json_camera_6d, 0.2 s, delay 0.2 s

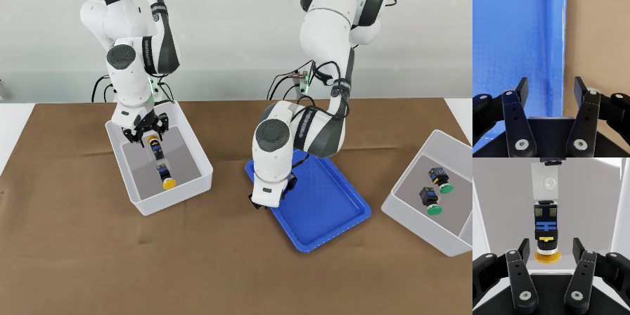R -278 -55 1034, -1 55 84, -91 35 -24, 58. L 108 126 922, 11 50 86, -88 46 -16, 57. Camera 874, 2 -57 -82
{"right": {"position": [-0.278, -0.055, 1.034], "rotation": [0.419, 0.762, -0.493, -0.908, 0.346, -0.236], "gripper": 0.058}, "left": {"position": [0.108, 0.126, 0.922], "rotation": [0.472, 0.734, -0.488, -0.875, 0.457, -0.160], "gripper": 0.057}}

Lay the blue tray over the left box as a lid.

{"right": {"position": [-0.276, -0.101, 0.980], "rotation": [0.442, 0.741, -0.505, -0.897, 0.352, -0.269], "gripper": 0.058}, "left": {"position": [0.108, 0.142, 0.939], "rotation": [0.479, 0.726, -0.492, -0.871, 0.462, -0.167], "gripper": 0.044}}
